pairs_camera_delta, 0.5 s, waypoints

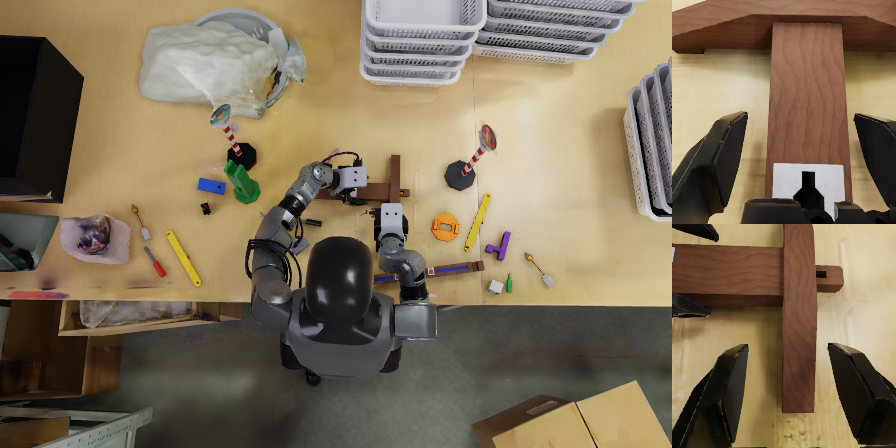R 138 -17 1316, 8 -55 83, 100 3 -8, 49. L 74 -87 1360, 75 18 63, -6 98 -21, 65. Camera 1340, 0 -22 -98

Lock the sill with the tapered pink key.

R: position x=+0 y=+0 z=+0 grip=+1 | L: position x=-42 y=-13 z=-21 rotation rx=-0.9 ry=-2.8 rz=-6.8 grip=-6
